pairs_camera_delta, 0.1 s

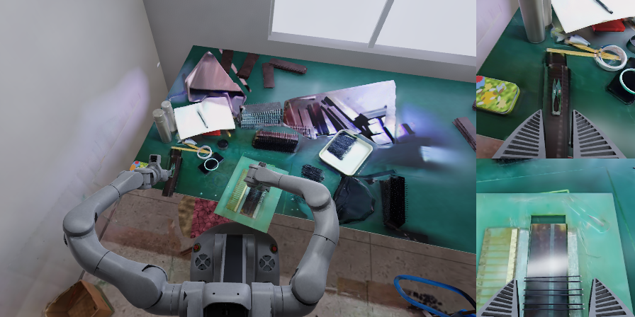R 116 156 1549, 14 26 95, 93 31 -22, 98. L -384 72 1498, 2 -2 100, 100 2 -2, 40. Camera 1420, 0 -56 -83

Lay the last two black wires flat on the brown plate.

R: position x=+3 y=-7 z=-44 rotation rx=+0.3 ry=+0.0 rz=+0.3 grip=+1 | L: position x=+0 y=+0 z=+0 grip=+2
